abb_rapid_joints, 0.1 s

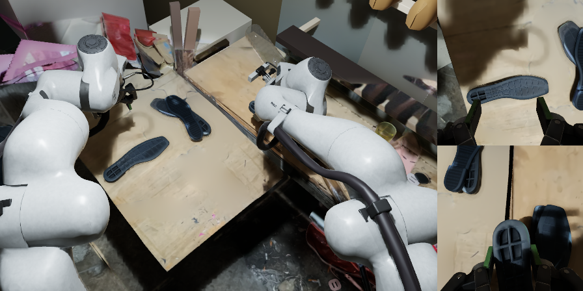R joints 16 36 3 -89 22 142 -48, 729 -25 162, 22 34 -91, 80 -60 -3, 47. L joints 20 19 -11 -106 10 131 -33, 649 430 205, 10 9 -99, 63 -78 0, 72. Camera -4 43 1206, 49 5 -87, 10 -99 0
T_ROB_R: MoveAbsJ [15.8,36.5,2.8,-89.2,22.1,142.5,-48.3], vmax, fine, tool0;
T_ROB_R: g_MoveTo 47.2;
T_ROB_L: MoveAbsJ [20.0,19.1,-11.1,-105.8,10.2,130.8,-33.4], vmax, fine, tool0;
T_ROB_L: g_MoveTo 71.7;

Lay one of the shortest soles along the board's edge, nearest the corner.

T_ROB_R: MoveAbsJ [13.8,30.0,7.0,-98.5,25.0,143.9,-55.8], vmax, fine, tool0;
T_ROB_R: g_MoveTo 7.2;
T_ROB_L: g_MoveTo 71.9;
